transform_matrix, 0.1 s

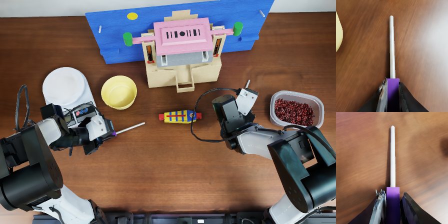R 367 -190 16, 66 -33 -68, -44 -90 1, 14. L 276 235 16, 25 -69 -68, -93 -35 1, 14. Camera 29 38 895, 35 1 -94, -1 -100 -1
right matrix: 0.609 -0.440 0.660 0.367 -0.292 -0.898 -0.329 -0.190 0.738 0.008 -0.675 0.016; gripper: 0.014
left matrix: 0.250 -0.935 0.252 0.276 -0.634 -0.355 -0.687 0.235 0.732 0.012 -0.681 0.016; gripper: 0.014

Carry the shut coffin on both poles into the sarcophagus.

right matrix: 0.613 -0.440 0.656 0.366 -0.290 -0.898 -0.331 -0.190 0.735 0.013 -0.678 0.021; gripper: 0.000
left matrix: 0.250 -0.935 0.252 0.276 -0.634 -0.355 -0.687 0.235 0.732 0.012 -0.681 0.020; gripper: 0.000
